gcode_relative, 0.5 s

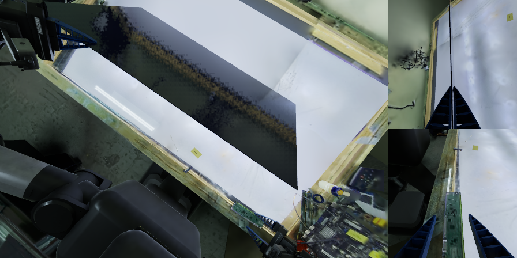R 165 -309 42, -8 81 -57, 100 9 0, 56. L 357 387 335, 50 -65 -58, -76 -1 -65, 3. Camera 351 18 714, -5 10 -99, 58 -80 -11

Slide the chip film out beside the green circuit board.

T1 G91 G1 X6.3 Y27.3 Z-2.2 A0.0 B-0.5 C-1.0 S39.8
T2 G91 G1 X0.0 Y0.0 Z0.0 A0.0 B0.0 C0.0 S0.0
